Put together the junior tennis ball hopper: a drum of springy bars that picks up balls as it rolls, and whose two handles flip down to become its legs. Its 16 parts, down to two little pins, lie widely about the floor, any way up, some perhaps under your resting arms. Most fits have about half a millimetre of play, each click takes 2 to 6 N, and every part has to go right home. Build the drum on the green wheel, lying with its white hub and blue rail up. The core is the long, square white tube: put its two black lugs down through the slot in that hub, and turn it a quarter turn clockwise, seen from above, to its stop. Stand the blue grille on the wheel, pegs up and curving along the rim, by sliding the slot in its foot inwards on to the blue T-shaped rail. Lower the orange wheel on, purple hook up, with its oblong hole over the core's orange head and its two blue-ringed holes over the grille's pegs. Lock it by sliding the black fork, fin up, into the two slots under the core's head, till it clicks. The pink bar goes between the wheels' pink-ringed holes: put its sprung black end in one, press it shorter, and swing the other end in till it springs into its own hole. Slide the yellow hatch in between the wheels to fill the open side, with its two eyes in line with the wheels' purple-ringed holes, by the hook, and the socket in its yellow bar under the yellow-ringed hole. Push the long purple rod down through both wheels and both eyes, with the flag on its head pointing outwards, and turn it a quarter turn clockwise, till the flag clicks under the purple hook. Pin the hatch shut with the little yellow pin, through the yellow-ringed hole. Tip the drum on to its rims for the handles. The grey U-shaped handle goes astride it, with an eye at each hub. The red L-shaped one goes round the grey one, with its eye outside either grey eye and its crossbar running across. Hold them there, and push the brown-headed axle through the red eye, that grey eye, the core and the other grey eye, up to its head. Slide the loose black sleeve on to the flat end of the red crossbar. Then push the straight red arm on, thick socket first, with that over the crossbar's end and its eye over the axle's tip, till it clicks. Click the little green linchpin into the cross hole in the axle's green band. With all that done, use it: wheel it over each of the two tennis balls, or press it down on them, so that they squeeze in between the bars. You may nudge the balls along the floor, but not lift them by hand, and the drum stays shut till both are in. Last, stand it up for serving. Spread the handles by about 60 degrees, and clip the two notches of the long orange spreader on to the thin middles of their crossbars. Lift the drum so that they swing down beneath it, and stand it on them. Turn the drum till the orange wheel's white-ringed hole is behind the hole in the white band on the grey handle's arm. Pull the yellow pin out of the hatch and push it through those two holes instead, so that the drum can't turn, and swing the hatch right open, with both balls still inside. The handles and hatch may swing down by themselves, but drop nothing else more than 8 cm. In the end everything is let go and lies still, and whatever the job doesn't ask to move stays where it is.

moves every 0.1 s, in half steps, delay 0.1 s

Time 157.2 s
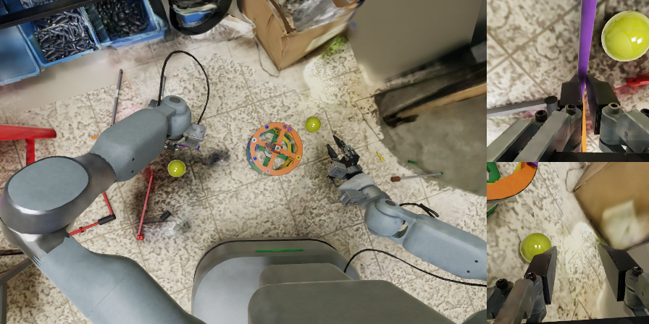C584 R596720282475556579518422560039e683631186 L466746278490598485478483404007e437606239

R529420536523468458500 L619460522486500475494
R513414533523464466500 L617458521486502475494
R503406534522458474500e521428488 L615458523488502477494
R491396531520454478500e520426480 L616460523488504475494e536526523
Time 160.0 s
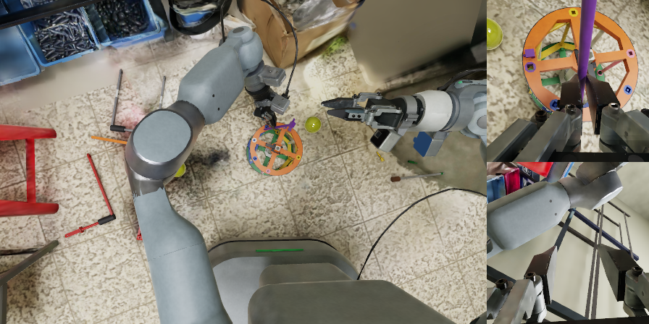C584 R547617280400499497503422437039e679626212 L547718289540577451447476419007e473618259

R438452429530460526500
R437452431530460528500
R454472444532464525500
R469492459532470521500e449498564
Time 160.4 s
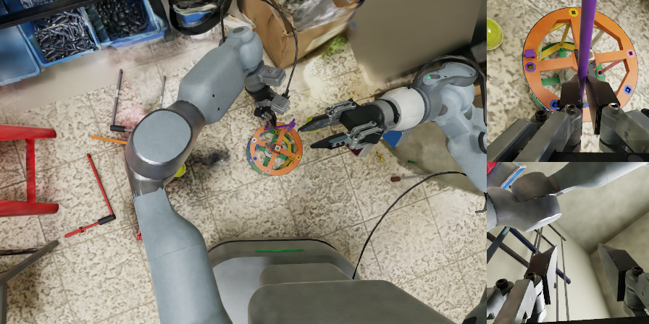C584 R535608265408483465538443427039e668630226 L547718289540577451447476419007e473618259

R486518475539478513500e464484551
R496538480548482508500
R505548486552482508500
R509556489554482508500
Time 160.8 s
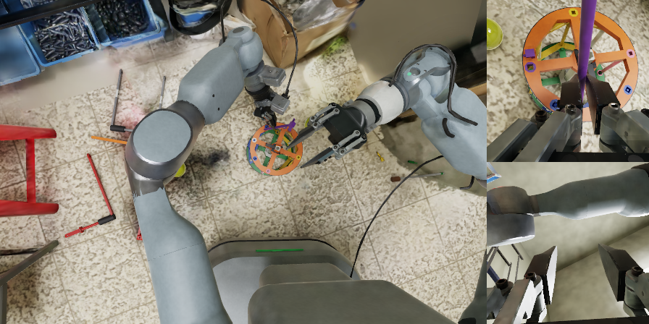C584 R533613258417490445556473421039e660629236 L547718289540577451447476419007e473618259

R514562497552484508500
R520566504552482508500
R528574522548490496500e500460522
R535580539545498486500e519440514
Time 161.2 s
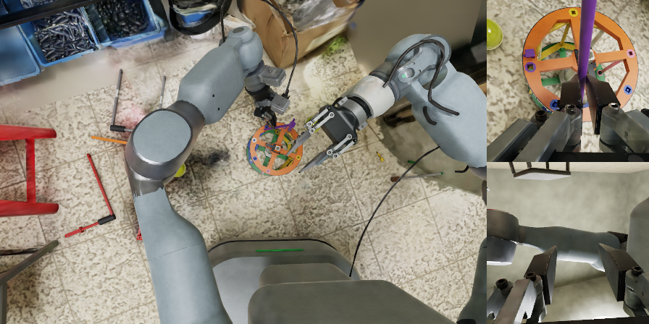C584 R536627257425510434566507426039e656627241 L547718289540577451447476419007e473618259

R550590556546502480500
R555594563544504477500
R559594567542506477500
R557592567542504477500e524450496
